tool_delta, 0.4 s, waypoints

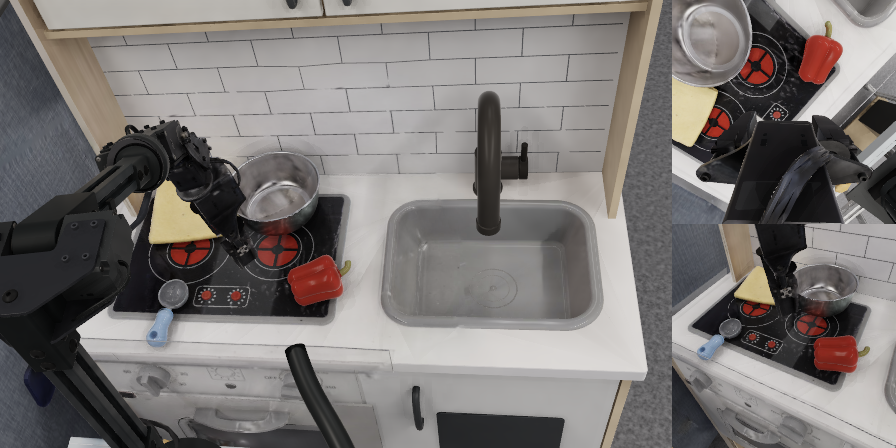R -205 622 509, 14 99 5, 54 -4 -84, 56. Camera 794, -11 76 63, 99 15 0

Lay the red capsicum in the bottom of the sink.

R546536518497512542500
